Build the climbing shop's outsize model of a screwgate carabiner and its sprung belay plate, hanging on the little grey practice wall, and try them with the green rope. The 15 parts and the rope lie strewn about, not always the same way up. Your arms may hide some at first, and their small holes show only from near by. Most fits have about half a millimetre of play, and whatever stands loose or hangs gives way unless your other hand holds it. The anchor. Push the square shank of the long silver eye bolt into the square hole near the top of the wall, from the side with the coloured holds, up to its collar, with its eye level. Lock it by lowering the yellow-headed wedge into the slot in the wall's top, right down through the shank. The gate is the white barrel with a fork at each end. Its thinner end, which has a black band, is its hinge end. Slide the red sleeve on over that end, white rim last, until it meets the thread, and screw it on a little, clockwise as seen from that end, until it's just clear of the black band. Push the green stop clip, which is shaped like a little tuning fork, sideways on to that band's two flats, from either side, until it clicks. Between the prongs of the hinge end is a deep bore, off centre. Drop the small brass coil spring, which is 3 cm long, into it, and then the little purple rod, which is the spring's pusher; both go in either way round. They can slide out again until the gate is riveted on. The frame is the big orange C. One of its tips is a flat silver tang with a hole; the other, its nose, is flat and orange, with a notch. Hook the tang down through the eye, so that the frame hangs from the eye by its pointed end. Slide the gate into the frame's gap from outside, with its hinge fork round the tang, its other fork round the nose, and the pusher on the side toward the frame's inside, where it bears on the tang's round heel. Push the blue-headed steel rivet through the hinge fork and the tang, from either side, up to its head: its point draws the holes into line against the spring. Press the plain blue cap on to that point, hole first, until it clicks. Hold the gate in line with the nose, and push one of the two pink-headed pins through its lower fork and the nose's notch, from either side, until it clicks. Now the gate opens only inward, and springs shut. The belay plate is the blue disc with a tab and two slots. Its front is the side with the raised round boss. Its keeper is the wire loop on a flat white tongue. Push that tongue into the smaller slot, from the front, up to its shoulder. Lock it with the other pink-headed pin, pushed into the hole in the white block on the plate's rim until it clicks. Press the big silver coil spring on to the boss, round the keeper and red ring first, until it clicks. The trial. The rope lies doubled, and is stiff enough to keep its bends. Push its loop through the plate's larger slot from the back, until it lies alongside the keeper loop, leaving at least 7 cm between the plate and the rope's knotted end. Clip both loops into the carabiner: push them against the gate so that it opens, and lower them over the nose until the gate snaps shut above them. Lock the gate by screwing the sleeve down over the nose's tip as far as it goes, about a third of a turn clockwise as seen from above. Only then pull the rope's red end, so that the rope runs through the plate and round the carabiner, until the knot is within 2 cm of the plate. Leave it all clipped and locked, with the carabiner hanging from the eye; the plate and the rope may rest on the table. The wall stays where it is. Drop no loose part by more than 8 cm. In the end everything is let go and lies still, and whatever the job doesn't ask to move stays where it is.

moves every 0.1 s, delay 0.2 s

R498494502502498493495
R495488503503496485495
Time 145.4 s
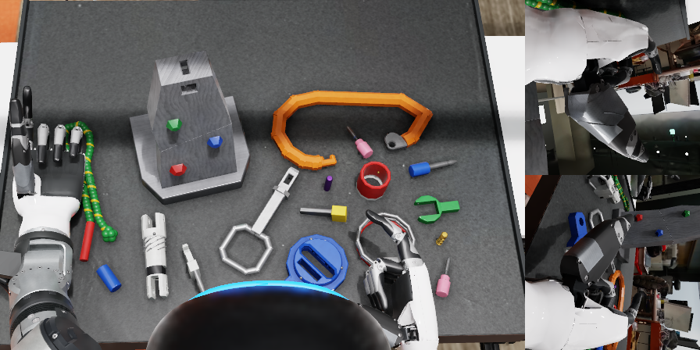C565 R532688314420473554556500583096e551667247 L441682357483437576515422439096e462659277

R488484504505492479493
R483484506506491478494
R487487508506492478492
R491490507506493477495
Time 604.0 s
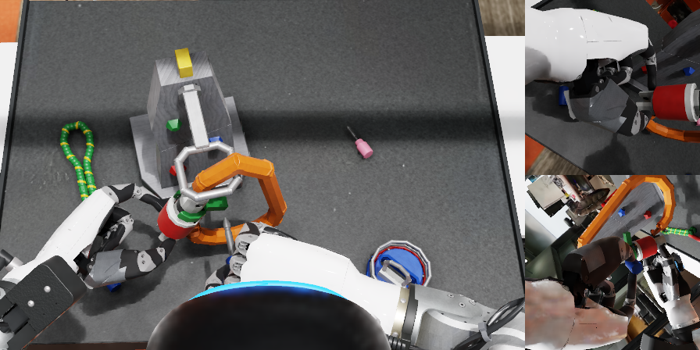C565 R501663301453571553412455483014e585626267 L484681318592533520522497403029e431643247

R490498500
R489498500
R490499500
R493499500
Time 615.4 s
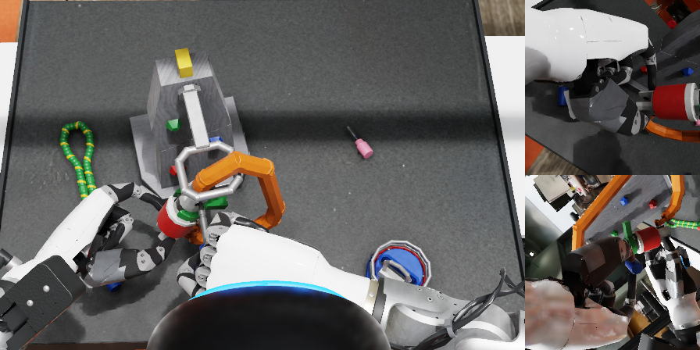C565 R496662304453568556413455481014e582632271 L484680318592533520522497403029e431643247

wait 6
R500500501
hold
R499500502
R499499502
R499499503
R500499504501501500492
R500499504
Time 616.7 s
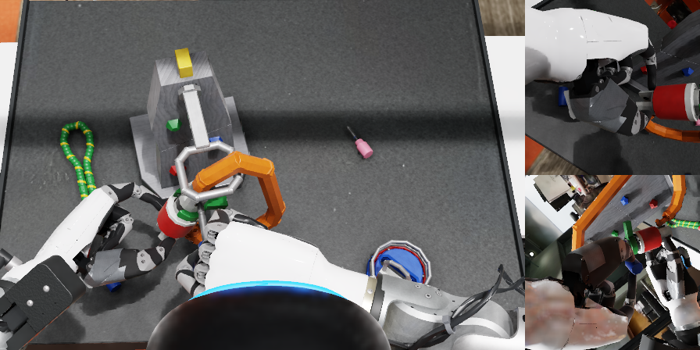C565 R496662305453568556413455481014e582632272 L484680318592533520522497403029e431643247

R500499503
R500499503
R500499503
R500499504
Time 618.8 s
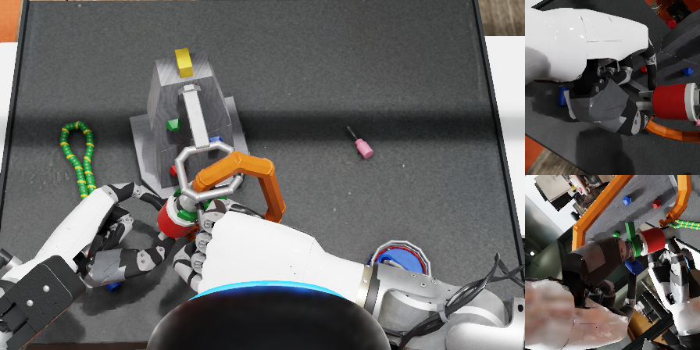C565 R495662307453568557412456480014e581632273 L484680318592533520522497403029e431643247

R500500503501501498492
R499500503
R499500504
R499500504501500498492
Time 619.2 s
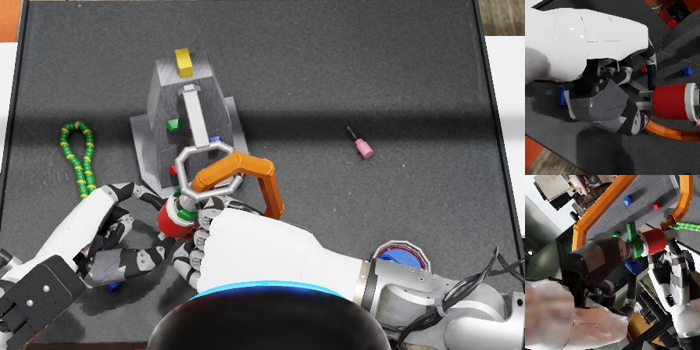C565 R495662308455568557412458481014e581632274 L484680318592533520522497403029e431643247

R500500503
R500500503500500498492
R499500503500501498492
R499500504501501497492
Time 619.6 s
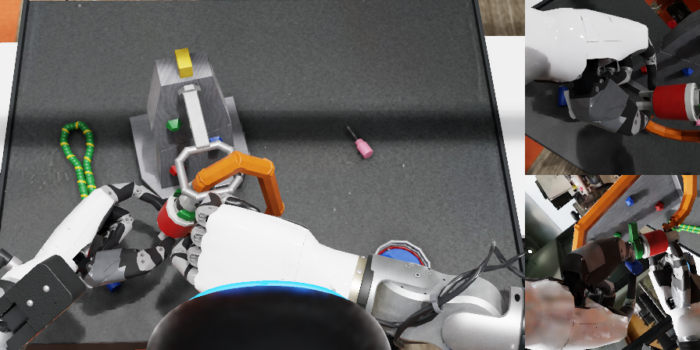C565 R495662309456569558411460480014e580631275 L484680318592533520522497403029e431643247

R499500505
R499500504501500498492
R499500505500500497492
R499500505500500497492
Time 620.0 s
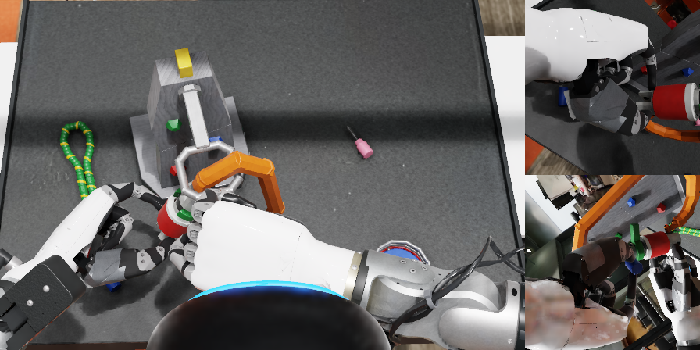C565 R495662310458569558410462480014e580631276 L484680318592533520522497403029e431643247

R499500505500500497492
R499501505501500497492
R499501505501500497492
R499501504
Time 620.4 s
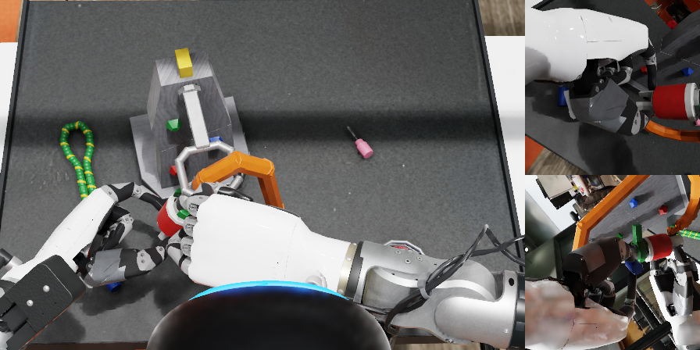C565 R494662312460571559408466479014e579630277 L484680318592533520522497403029e431643247

R499501503
R500500501
hold
hold
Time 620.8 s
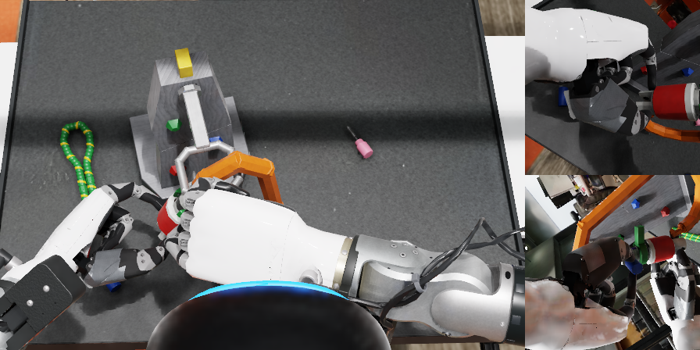C565 R494662313461571559408467479014e578630278 L484680318592533520522497403029e431643247

hold
R500500501
R499500502
R499500503
R499500503
R499500503
R499500503
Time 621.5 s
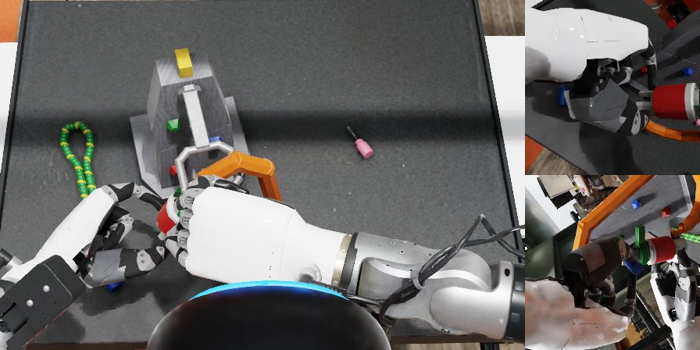C565 R494662313462571559408467479014e578630279 L484680318592533520522497403029e431643247

R499500503
R499500503
R499500503
R499500504
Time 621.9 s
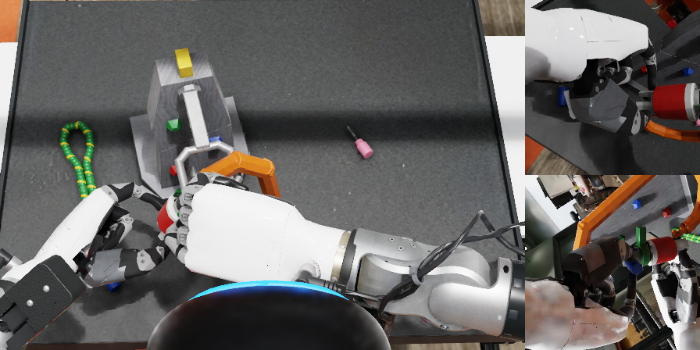C565 R494662314462571559408467479014e578630279 L484680318592533520522497403029e431643247

R499500503
R499500503
R500500500
hold
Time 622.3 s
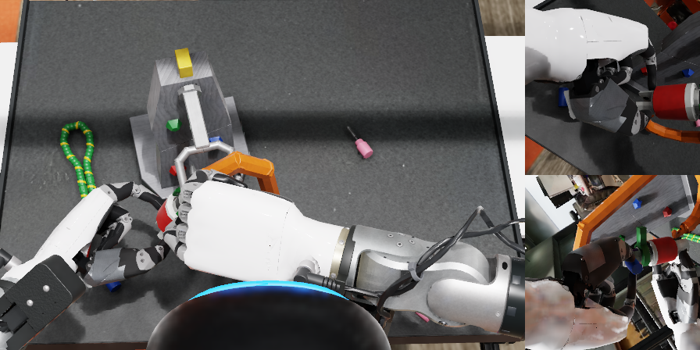C565 R494662314461571559408467479014e578630279 L483680318592533521523497403029e431643247

hold
hold
L501500500500500500518
L501500500500500500518
L501500500500500500514
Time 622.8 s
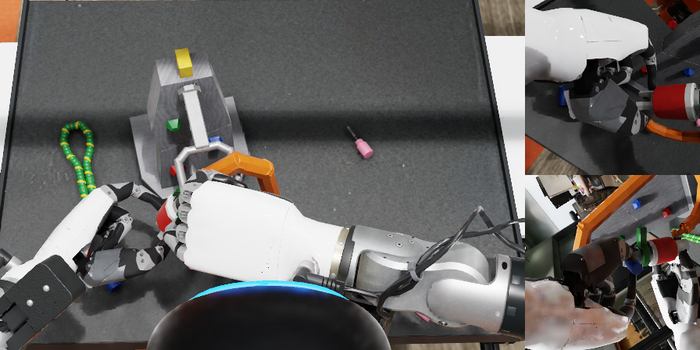C565 R494662314462571559408468479014e578630279 L483680318592533520523497403029e431643247

hold
hold
hold
hold
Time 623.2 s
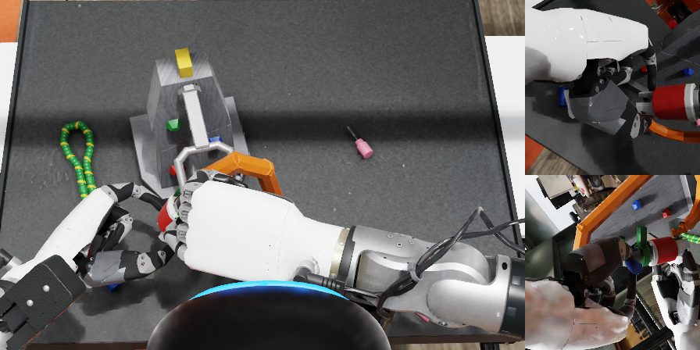C565 R494662314462571559408468480014e578630279 L484680318592533520522497403035e431643247

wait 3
L490497498
L480493496
L473490496
L472491496500500501500
L476498497503503507500
L478502500506506513500
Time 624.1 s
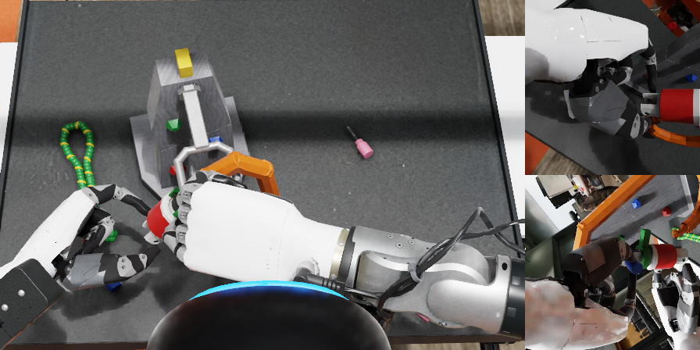C565 R494662314461571559408467479014e578630279 L477679316592535519521497402035e429639245

L482507500508509518500
L484510499507509520500
L486510499507509520500
L487511499507509520500
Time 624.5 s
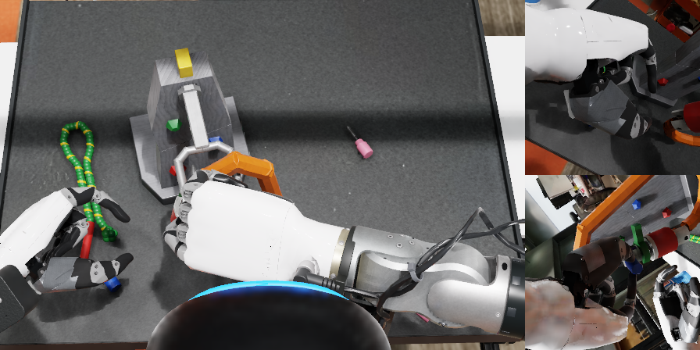C565 R494662314462571559408467480014e578630279 L471680315586549513512507401035e428636245

L487511499508509520496
L487512498507509520500
L488512498507509520500
L489512499507508520500
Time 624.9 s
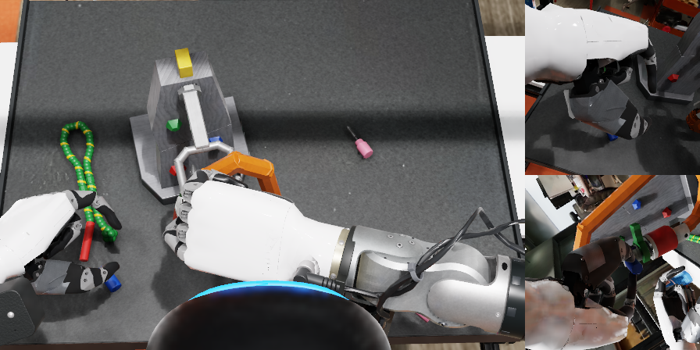C565 R494662314462571559408467480014e578630279 L468683314574567508496516401035e428633247

L491511498507509520500
L491511498507509520500
L491511499507509520500
L492511499507509520500
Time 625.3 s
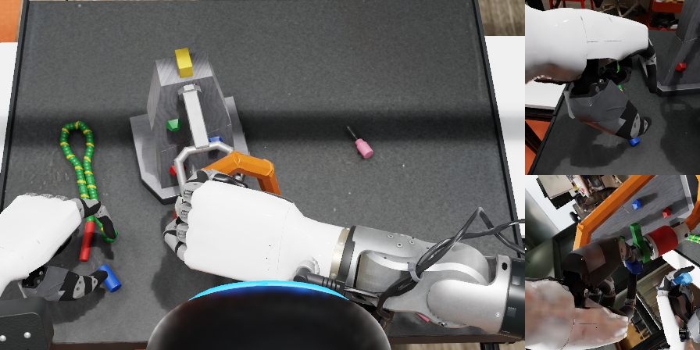C565 R494662314462571559408467480014e578630279 L466687313558581506480521404035e427631248

L492511499508509520495
L493511499508509520495
L493511499508509520500
L494511499507509520500
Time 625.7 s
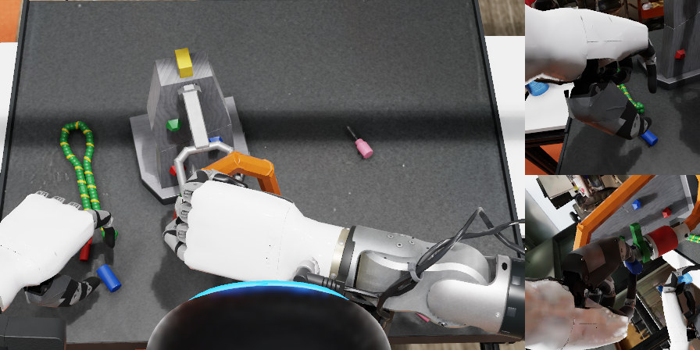C565 R494662314462571559408467480014e578630279 L465691312539592508464523410033e427631248

L494512498507508520500
L495512498507508520500
L497512498507509520500
L497512498507509521500
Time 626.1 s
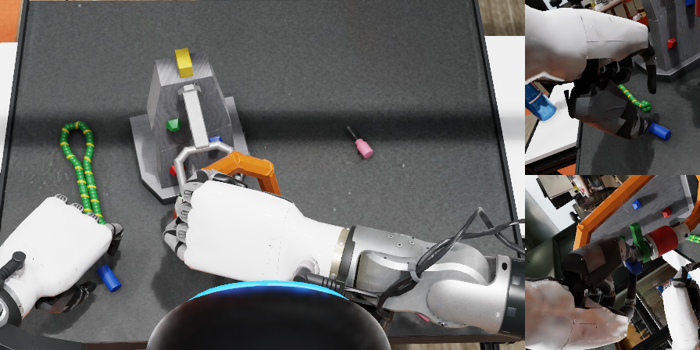C565 R494662314462571559408467480014e578630279 L465694311519597512449521417033e427632249

L498512497507509521500
L498512497507509521500
L499511497507509520500
L500511497506508518500
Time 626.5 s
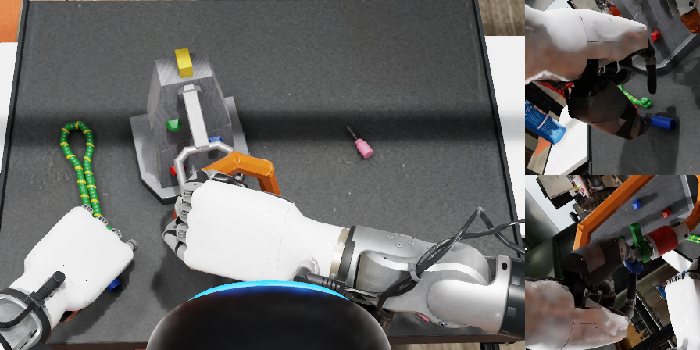C565 R494662314462571559408467480014e578630279 L465698310498598519435514425033e428635249

L500509497505507514500
L501507497504506512500
L501507497504506512500
L504507498504506512500
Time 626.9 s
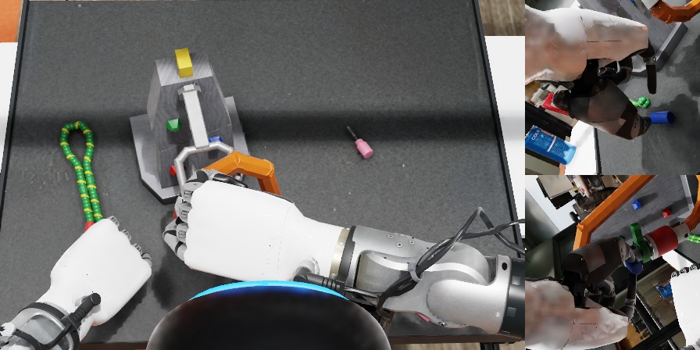C565 R494662314462571559408467480014e578630279 L466701310483595527427506432033e430640249

L503506498503505510500
L500505498502502506500
L498504497500501503500
L498503498
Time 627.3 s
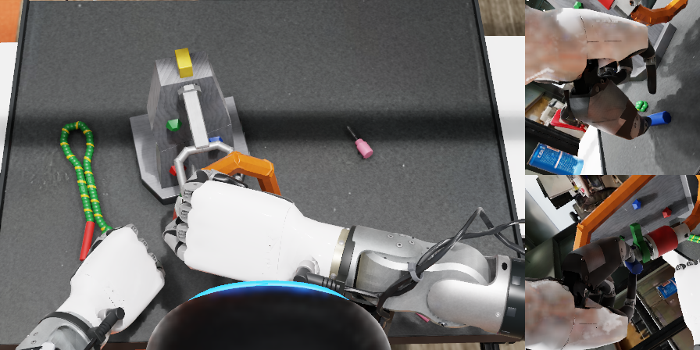C565 R494662314462571559408467480014e578630279 L468702310475591532423501437033e431643249

L497503498
L497503498
L498502498
L498502498
L498502498
L498502498
L498502498
L498502498
L498502498
L499502498
L499502498
L499502498
L499502498
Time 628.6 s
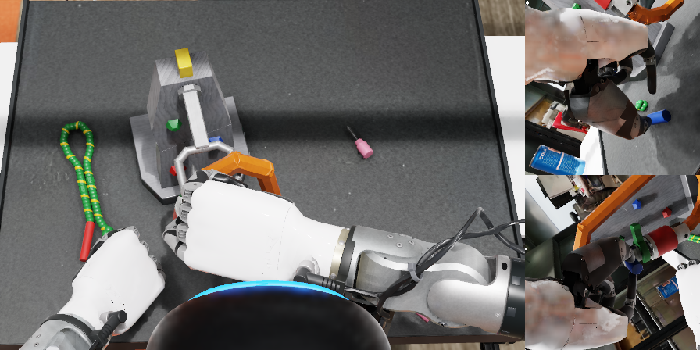C565 R494662314462571559408467480014e578630279 L468702309475591532422500437033e431643249

L499502498
L499502498
L499502499
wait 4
L498505502
L497509504500502500500
L497511505
